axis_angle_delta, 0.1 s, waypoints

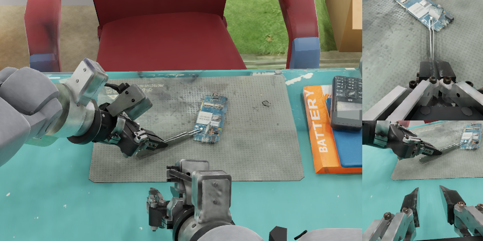R 605 17 61, 79 26 -55, 21 -96 -16, 30. L 744 18 12, 36 -63 -68, -86 -50 1, 5. Camera -1 1 844, 69 -1 -72, -1 -100 0

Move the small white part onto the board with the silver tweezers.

right position: 0.0 0.0 0.0; rotation: -0.45 -0.31 -0.84 0.5; gripper: 3.0
left position: 0.2 0.1 0.2; rotation: 0.98 0.14 0.14 0.5; gripper: 0.2
